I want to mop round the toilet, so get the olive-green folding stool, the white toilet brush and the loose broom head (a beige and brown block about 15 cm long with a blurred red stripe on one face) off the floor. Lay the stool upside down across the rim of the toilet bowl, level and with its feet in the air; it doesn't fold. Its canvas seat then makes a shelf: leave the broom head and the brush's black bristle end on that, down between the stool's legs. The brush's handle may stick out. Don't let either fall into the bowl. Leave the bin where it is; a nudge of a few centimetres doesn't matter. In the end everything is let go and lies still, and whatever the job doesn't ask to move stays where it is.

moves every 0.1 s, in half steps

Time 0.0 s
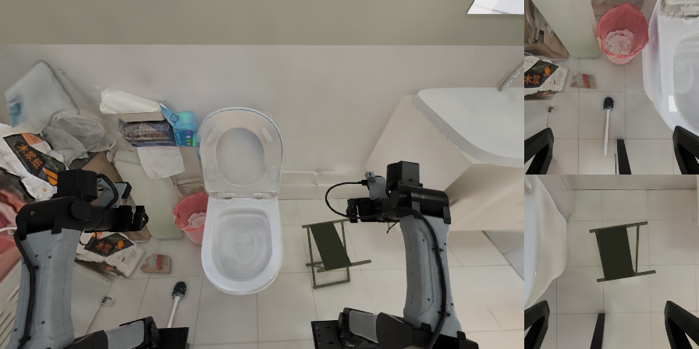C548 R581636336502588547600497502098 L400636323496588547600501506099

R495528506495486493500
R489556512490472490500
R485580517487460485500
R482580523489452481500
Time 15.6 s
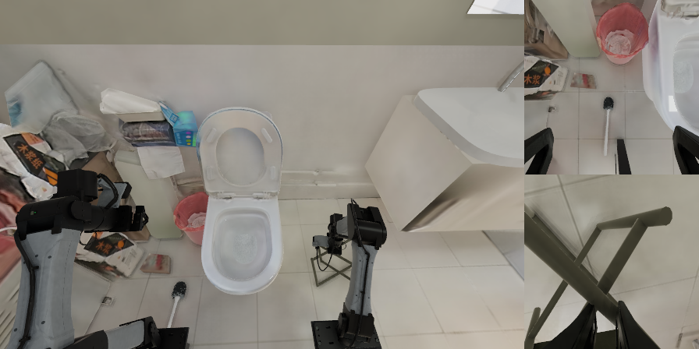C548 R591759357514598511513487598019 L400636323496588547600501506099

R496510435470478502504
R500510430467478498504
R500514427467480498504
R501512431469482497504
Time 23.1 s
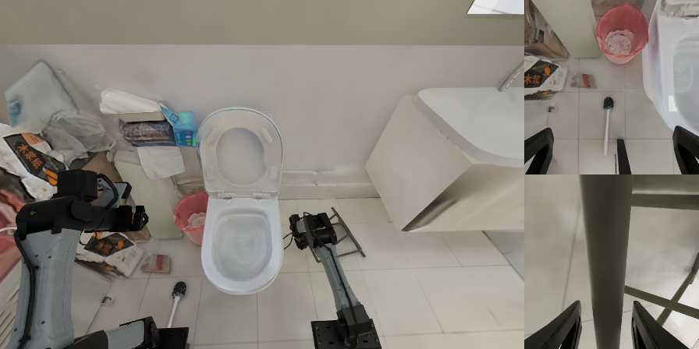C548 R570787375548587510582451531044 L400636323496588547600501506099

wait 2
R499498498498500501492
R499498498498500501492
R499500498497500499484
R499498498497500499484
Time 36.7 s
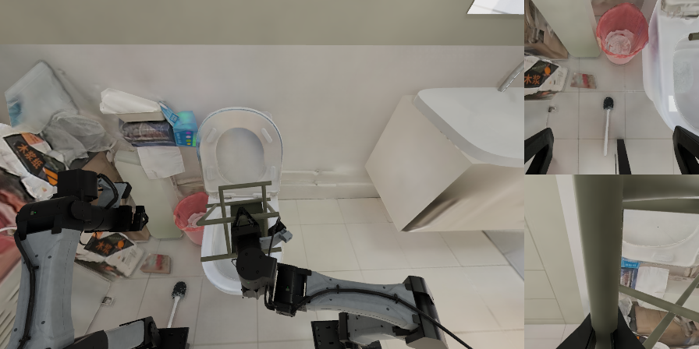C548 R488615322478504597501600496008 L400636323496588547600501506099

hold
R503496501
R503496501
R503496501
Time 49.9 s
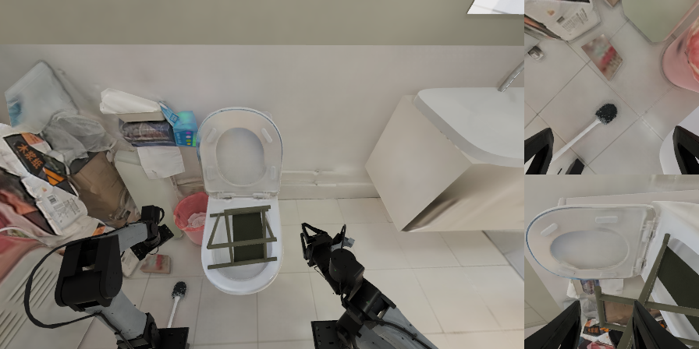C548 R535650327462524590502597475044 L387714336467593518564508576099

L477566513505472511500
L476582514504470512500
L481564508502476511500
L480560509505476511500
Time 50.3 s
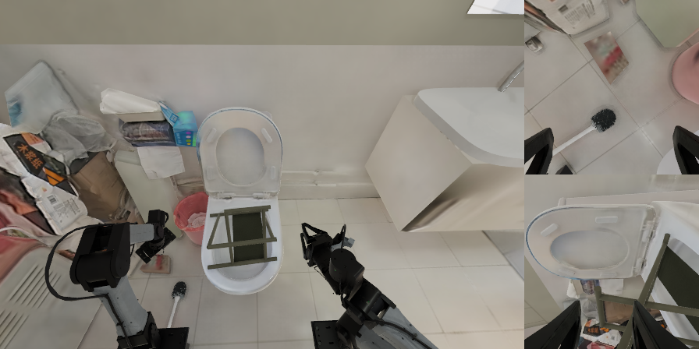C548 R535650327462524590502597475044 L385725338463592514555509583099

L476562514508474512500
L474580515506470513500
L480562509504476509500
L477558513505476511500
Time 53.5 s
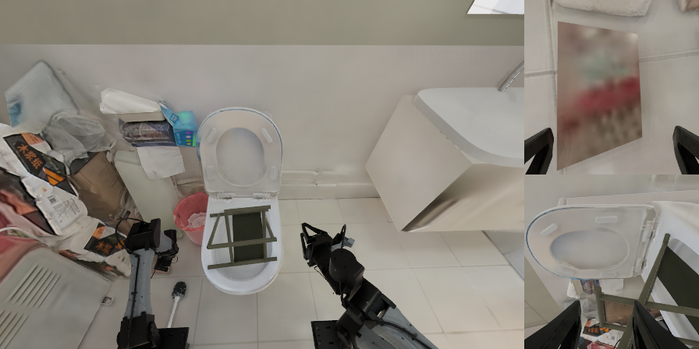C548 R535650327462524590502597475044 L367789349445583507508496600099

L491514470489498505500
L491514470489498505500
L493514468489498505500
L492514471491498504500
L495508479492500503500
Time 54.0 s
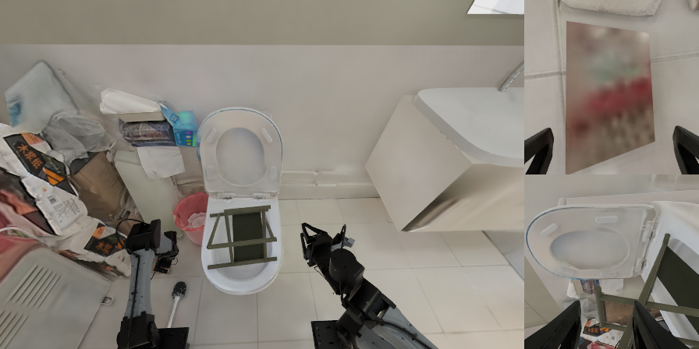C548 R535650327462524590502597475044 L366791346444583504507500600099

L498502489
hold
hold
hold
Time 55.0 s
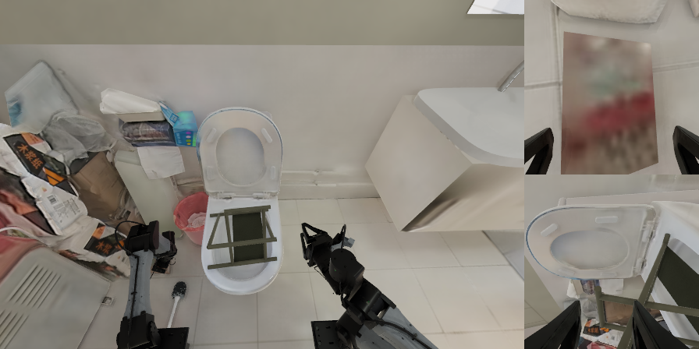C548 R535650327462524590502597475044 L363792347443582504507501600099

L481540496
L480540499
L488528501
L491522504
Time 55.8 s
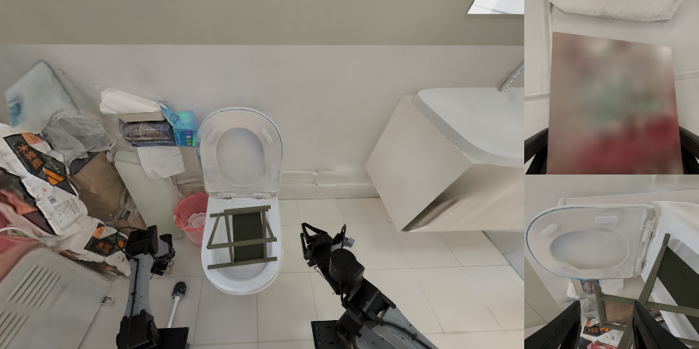C548 R535650327462524590502597475044 L358800347442581502507502600099

L494524502
L497522502
L501516504
L502510503
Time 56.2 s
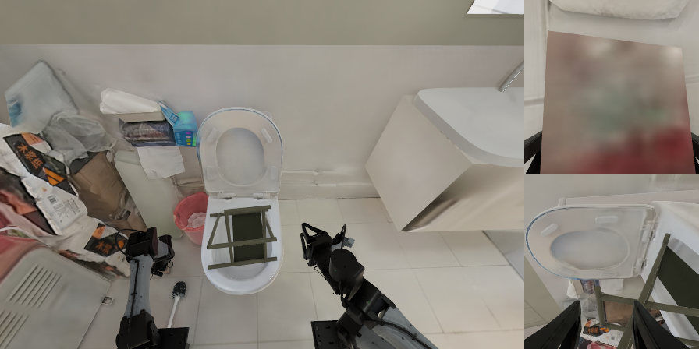C548 R535650327462524590502597475044 L356802346442581502507503600099

L503508505
L503506505
L503506505
L505508504
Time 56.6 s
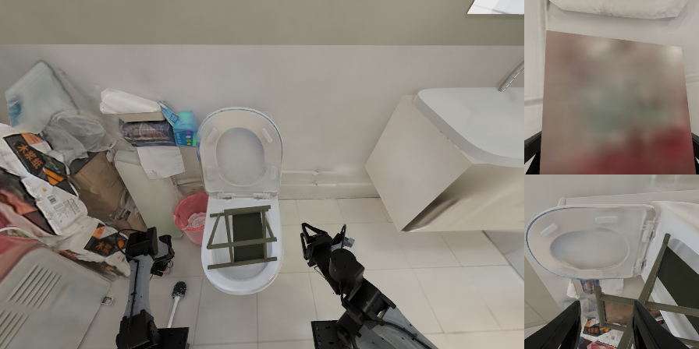C548 R535650327462524590502597475044 L356802346442582502507503600099

L503506505
L502506503
L502502503
hold
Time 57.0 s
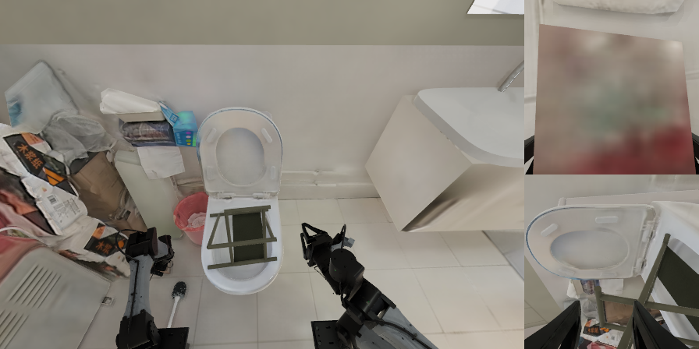C548 R535650327462524590502597475044 L357803347444583503508502600099

hold
hold
L500500500501498502495
L500500500501498502495
L500500500501498502491
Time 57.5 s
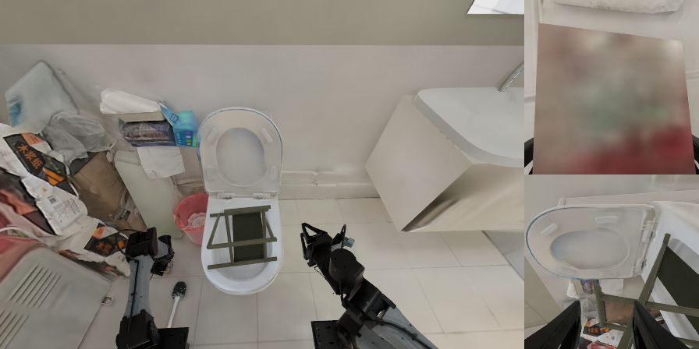C548 R535650327462524590502597475044 L357803347444583503508502600093

L500500500500498500491
L498500501500498500491
L500498500500498500491
L499500498500498500491
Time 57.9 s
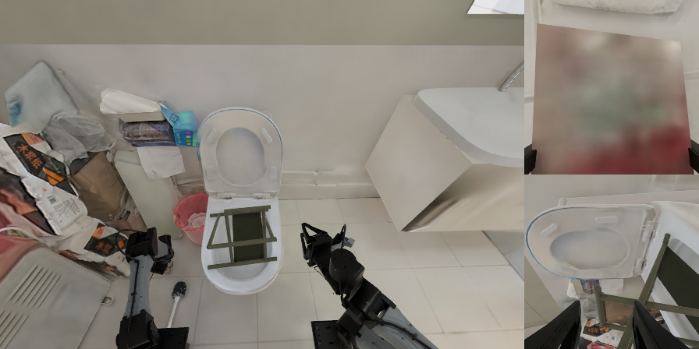C548 R535650327462524590502597475044 L357803347444583503508501600082

L501500497500500500491
L501500497500500500491
L499500498500500500491
L501500497500500500491
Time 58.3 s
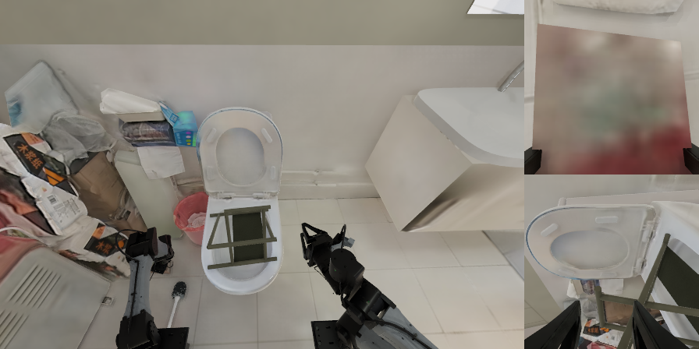C548 R535650327462524590502597475044 L357803347444583503507501600078

L501500497500500500495
L501500497500500500495
L499464498500500500495
L499428498500498500506
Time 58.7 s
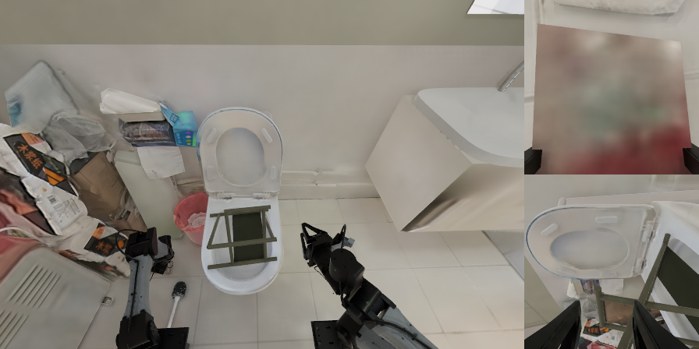C548 R535650327462524590502597475044 L358803345444583502507502600078

L503382505497504499500
L496338537502512499500
L485354569511512502500
L492350583510524500500
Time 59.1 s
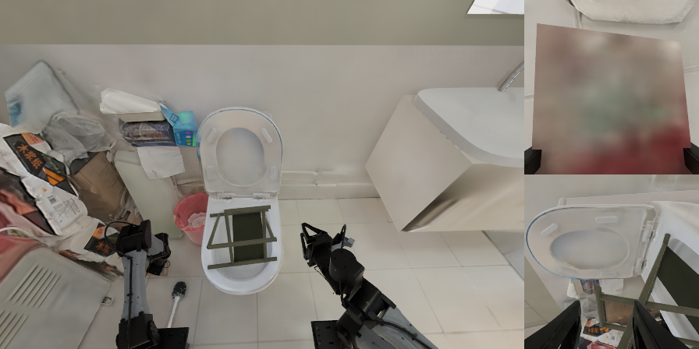C548 R535650327462524590502597475044 L359786342447585500510507599078

L511356568504534495500
L535354539492546488500
L540350543490552485500
L543352555493558486500
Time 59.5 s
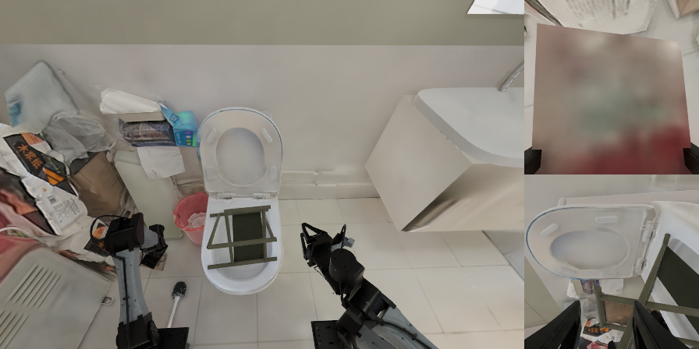C548 R535650327462524590502597475044 L363768344453588504527510596078

L546356556494560485500
L551364545494560485500
L554372536493560483500
L556374532494562485500
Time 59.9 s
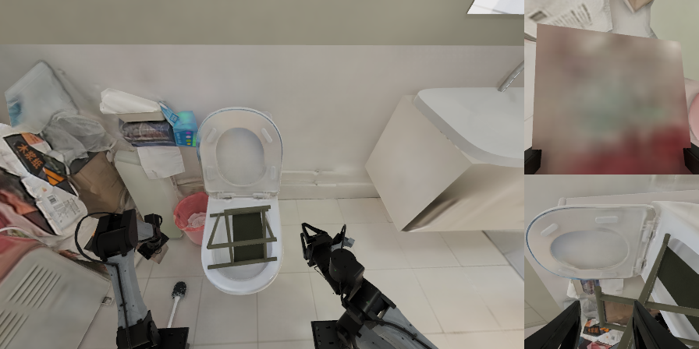C548 R535650327462523590502597475044 L369750349463592512551510585078

L558374531496562483500
L559372530499564484500
L562372530500564483500
L564372526503564483500
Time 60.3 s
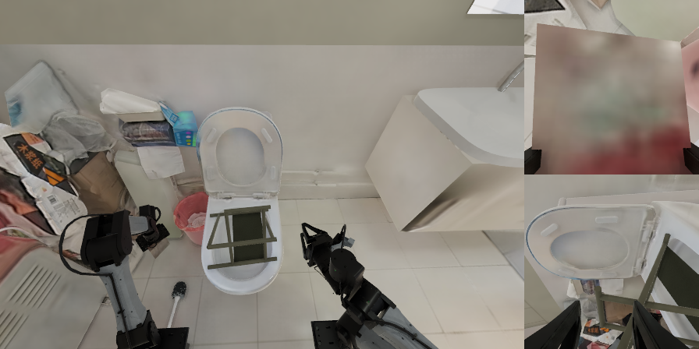C548 R535650327462523590502597475044 L375734351475595518573506568078

L566374522505564482500
L568372524507564483500
L567368527510564483500
L566362532513564484500
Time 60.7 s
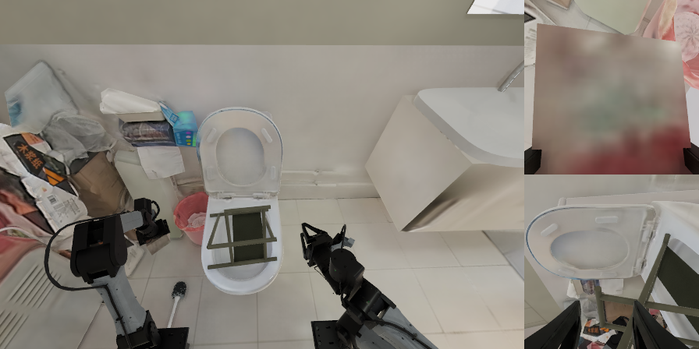C548 R535650327462523590502597475044 L382721352489597521588499547078

L565358535516564484500
L568356531519564485500
L571358526520564484500
L574358522520566484500
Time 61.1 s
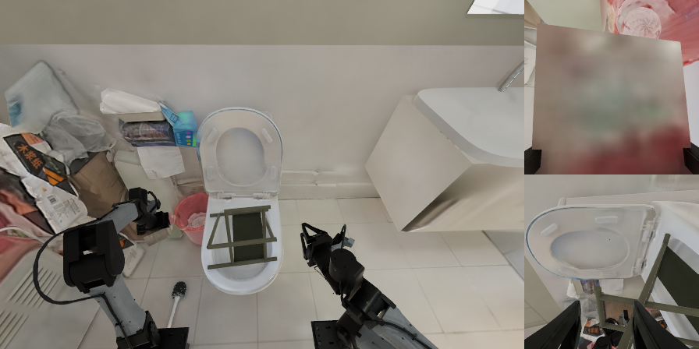C548 R535650327462523590502597475044 L389706355503597526597491522078

L575358521522566482500
L559386518520550486500
L544416511518534490500
L532440507514520493500
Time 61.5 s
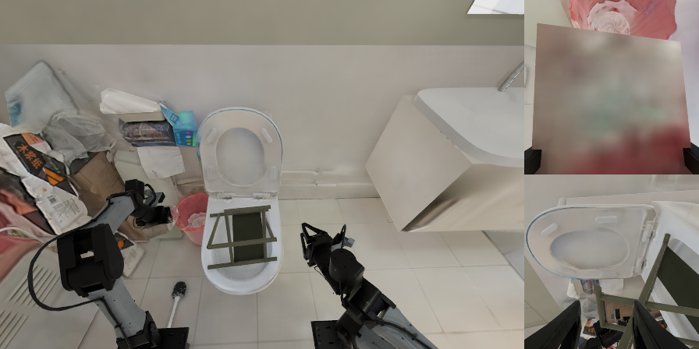C548 R535650327462523590502597475044 L394697356513595527599485503078

L526448509514514495500
L522448514517512496500
L520446518518510497500
L515450519518508497500
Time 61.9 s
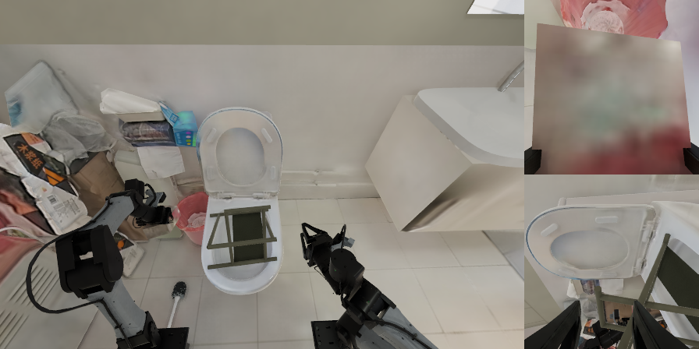C548 R535650327462523590502597475044 L396694356516595528599484499078

L509462516513506498500
L504480512507502500500
L501496504
L499504498
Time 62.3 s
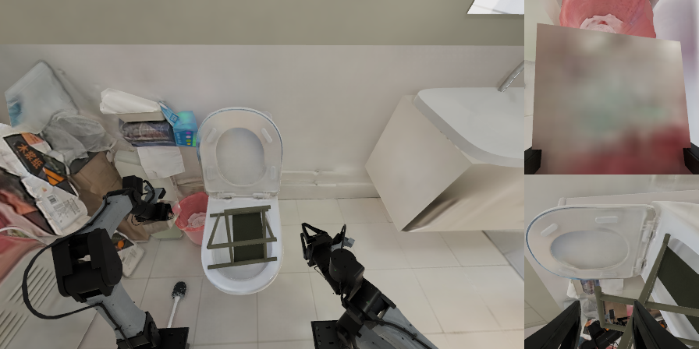C548 R535650327462523590502597475044 L397690358517593533599483496078

L499506498
L497506499
L497506499
L499506498
L499504498
L497504499
L497504499
L499504498
L514484500503514498500
L532462500507530495500
L547442501511544495500
L559424505514552493500
L566420503518554490500
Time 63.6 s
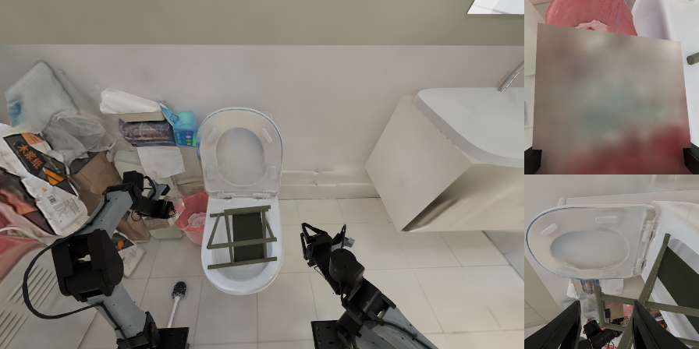C548 R535650327462523590502597475044 L402683360524592533596483478078

L568420497518556490500
L568422492518556490500
L569422491518556490500
L571420494520556491500
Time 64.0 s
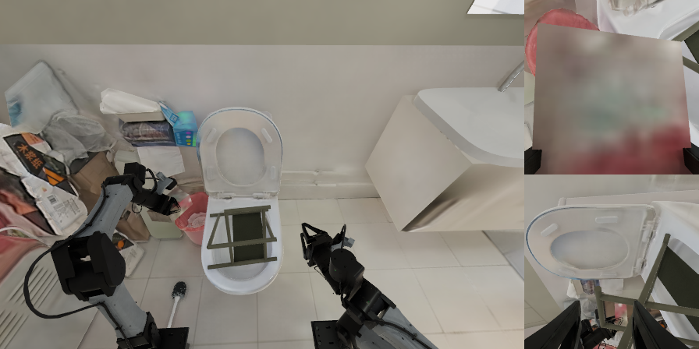C548 R535650327462523590502597475044 L410673361534588533587484454078

L571424494520556491500
L574430495519556489500
L575436497519556489500
L579446501518556487500
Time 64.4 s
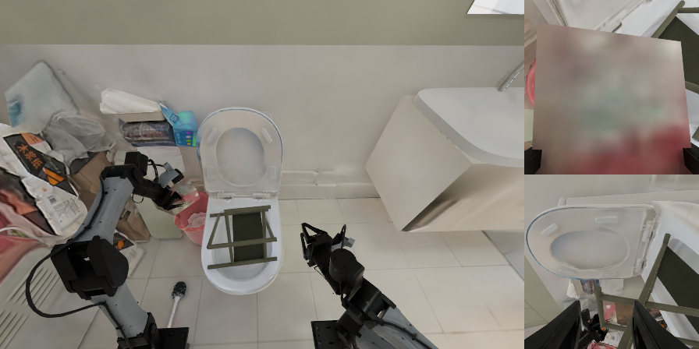C548 R535650327462523590502597475044 L420659363543584534572491431078

L582460506515554490500
L587474510512554489500
L591478512513554491500
L566490508508540490500
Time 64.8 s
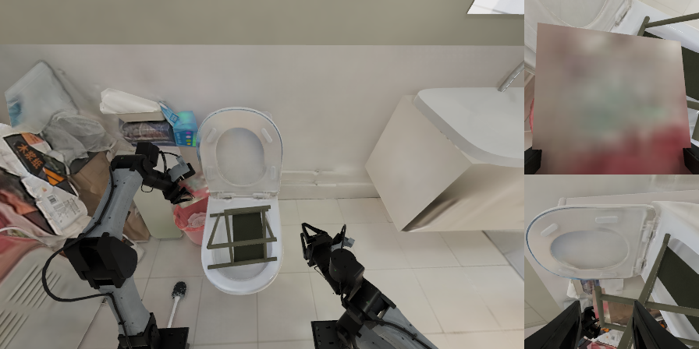C548 R535650327462523590502597475044 L432653366552580530553498415078

L569500508506536491500
L574508509506536491500
L575510517507534493500
L586522516505532494500
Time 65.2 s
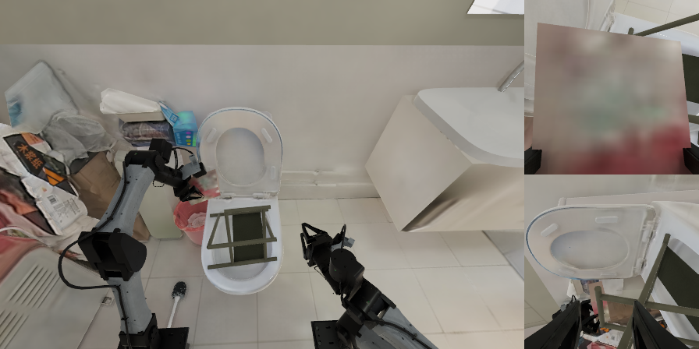C548 R535650327462523590502597475044 L443652369556579525538502408078

L586532516501530494500
L587540517501528494500
L561532518501520494500
L557542512499516496500
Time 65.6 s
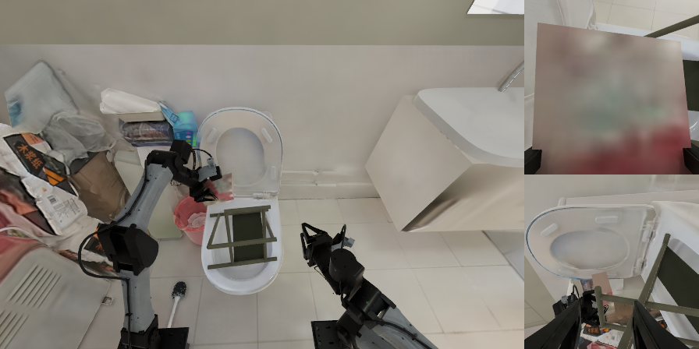C548 R535650327462523590502597475044 L455657370558579518526502404078

L558548511501514497500
L568560511501514497500
L555558509496510498500
L552568505496508501500
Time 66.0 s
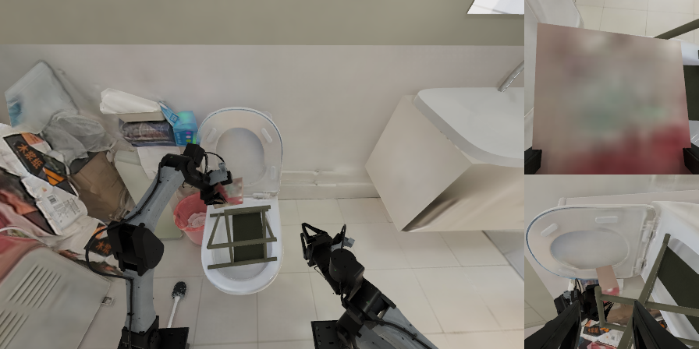C548 R535650327462523590502597475044 L464661370560579515519504402078

L547576504496504501500
L552588501495504503500
L538564503
L542554498500504500500
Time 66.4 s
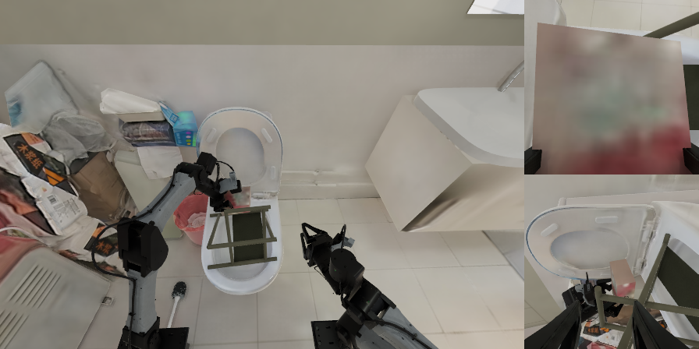C548 R535650327462523590502597475044 L471672368558581511516502401078

L540562492500502500500
L544580479497502502500
L533554487
L534538486504502499500
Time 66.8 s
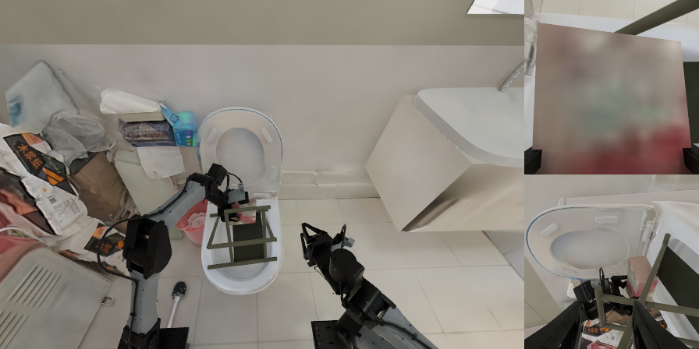C548 R535650327462523590502597475044 L477684364556583506514498401078

L530536487508502497500
L526548475504500499500
L521532481
L516518499508500497500
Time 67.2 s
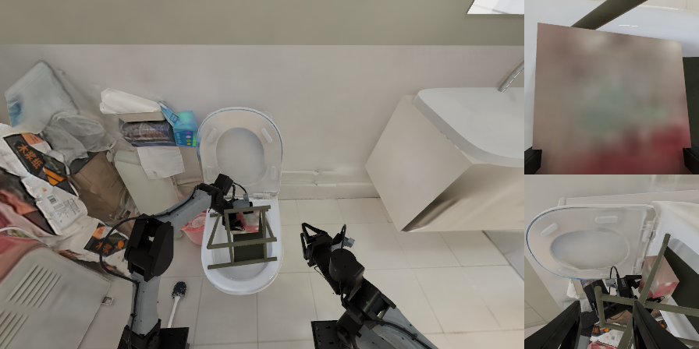C548 R535650327462523590502597475044 L480694359554584504513496401078

L509508513511500495500
L501512516510498493500
L500520510507498495500
L497518507
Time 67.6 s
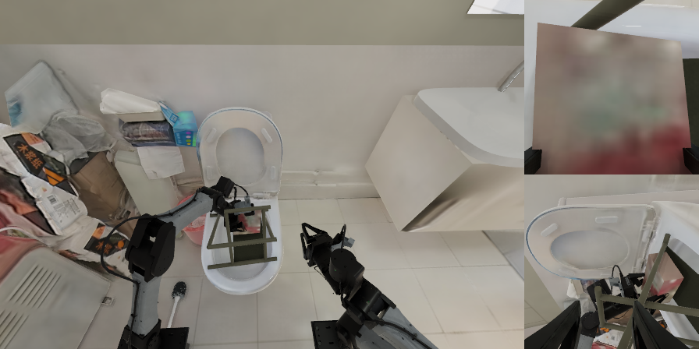C548 R535650327462523590502597475044 L481697360554584506513499401078

L498514508
L499514506
L498520501
L497524499
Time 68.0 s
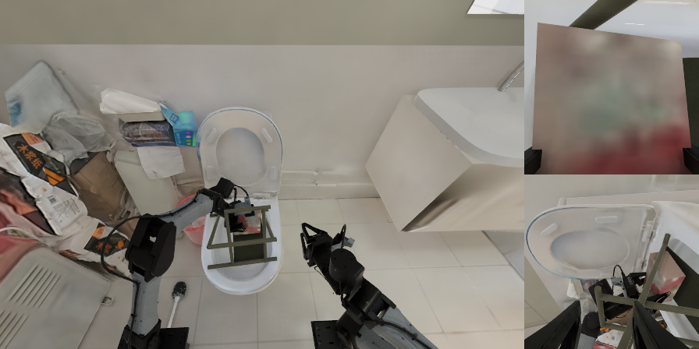C548 R535650327462523590502597475044 L481698360555583508513501401078

L497524499
L498520501
L498516501
L498514501
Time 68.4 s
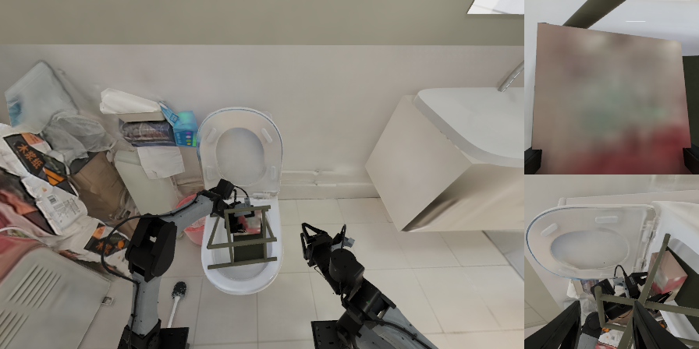C548 R535650327462523590502597475044 L481699360555583509513502401078

L497514499
L497514499
L498512497
L497510499
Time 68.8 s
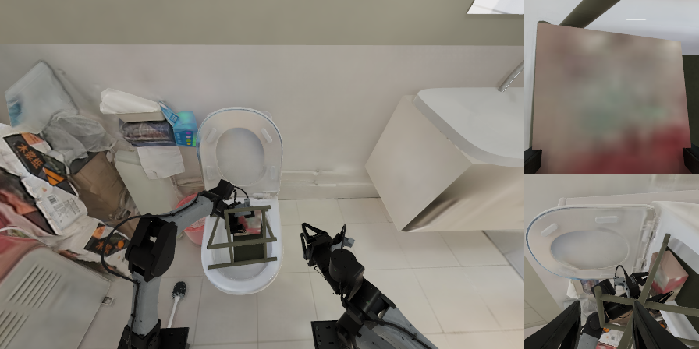C548 R535650327462523590502597475044 L481700360555583509513502401078

L498508501
L498506501
L500506500
L500506500
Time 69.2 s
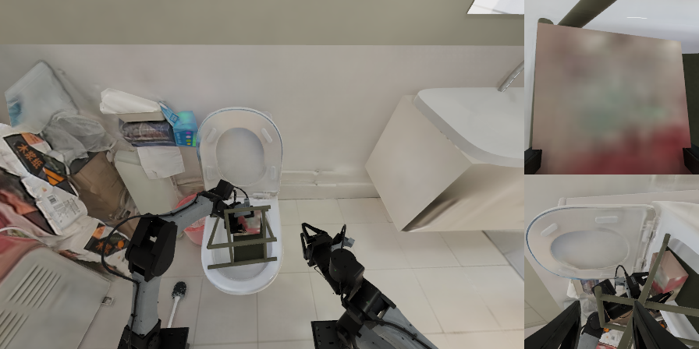C548 R535650327462523590502597475044 L481701361555583509514502401078

L502504499
hold
hold
hold
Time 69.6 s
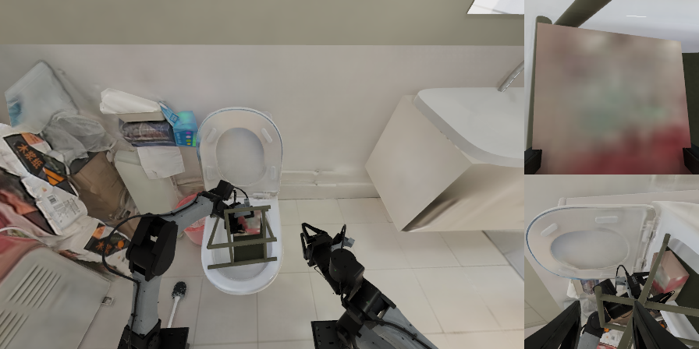C548 R535650327462523590502597475044 L481701360555583508514501401078

L502498499499502498521
L502498499499502498521
L499500498500500500513
hold
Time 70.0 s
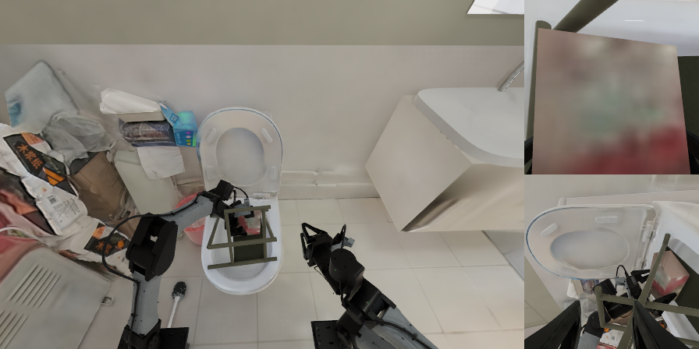C548 R535650327462523590502597475044 L482701360557582508513500401097

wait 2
L490484500
L484468499
L472438498
L464406501502500499500
L456380521507502483500
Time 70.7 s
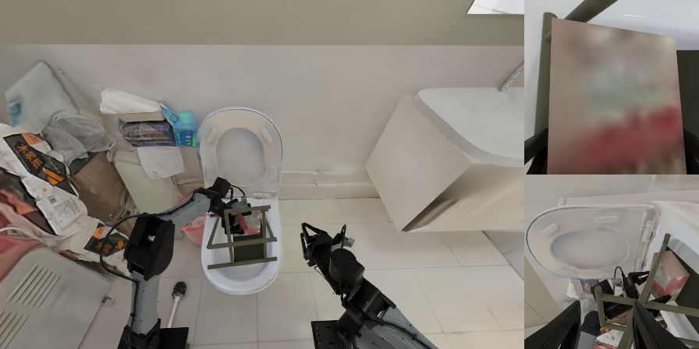C548 R535650327462523590502597475044 L478697361556582507515498401097

L453362535512502468500
L468392524510504472500
L489426505506506481500
L510454483503508491500
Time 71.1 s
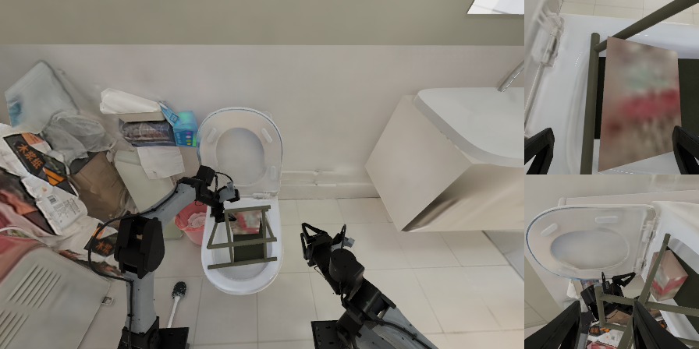C548 R535650327462523590502597475044 L470686368565576511518499402097

L520464476503510493500
L515466483504508495500
L511466485505506497500
L509468489506504498500
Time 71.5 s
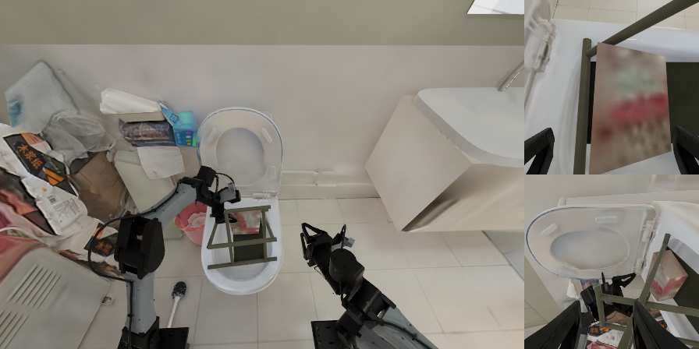C548 R535650327462523590502597475044 L472684366566575509515498401097

L507472493506504498500
L503484498
hold
L498508504
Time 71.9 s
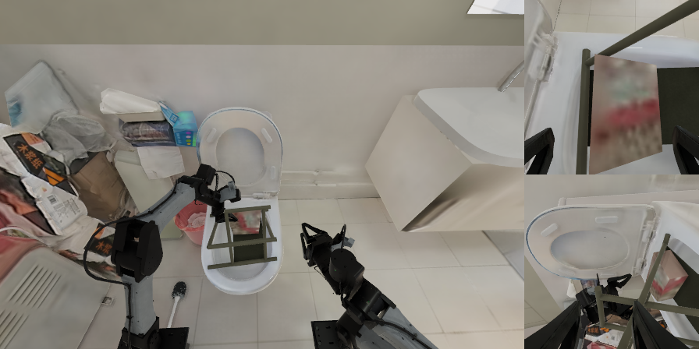C548 R535650327462523590502597475044 L473681365567574510513501401097

L498508504
L498508504
L498508504
L498508504
L499508503
L498508501
L498510501
L498508501
L500508500
L471506500491492497495
L440504500481486494495
L417502499476480490491
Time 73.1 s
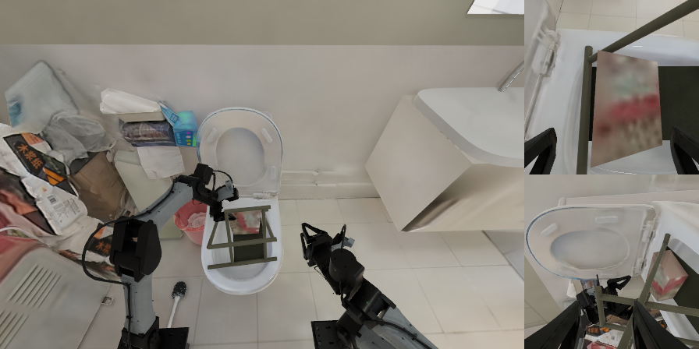C548 R535650327462523590502597475044 L468680366568573510517498401092

L405502495470478489491
L409500488469478487491
L420500480469482487491
L422504476471482486491
